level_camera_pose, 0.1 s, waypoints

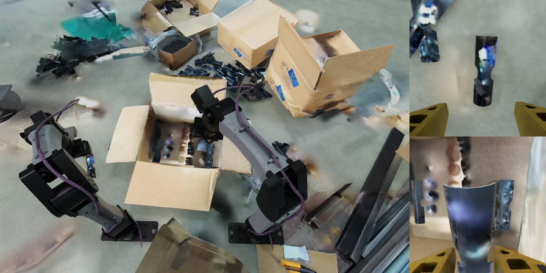R 7 670 401, -18 94 28, 98 20 -5, 31. L -484 761 352, -12 98 13, 91 6 41, 57. Camera 869, 1 86 51, 100 -1 0
R502667350482594528598520495031 L379690338488598513591506541057

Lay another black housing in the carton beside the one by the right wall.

R500667352482593531598521495021 L379690338488598513591506541058
